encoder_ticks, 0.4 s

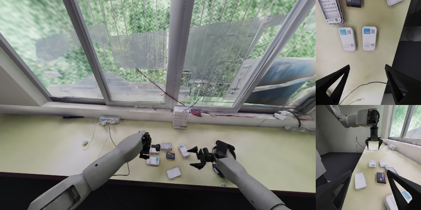R joints -8 -35 30 67 -39 27 80, 469 -167 155, 1 100 0, 100 -1 -1, 89. L joints 28 36 -53 -92 -42 37 82, 512 150 141, 0 0 -100, -100 9 0, 90. Torso joints -131. Base. Camera 156 59 905, 77 1 -64, 0 -100 0
1952,1649,2389,2810,1600,2359,2955,89,2365,2461,1446,1002,1572,2465,2978,90,-131,0,0,2048

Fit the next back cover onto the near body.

done
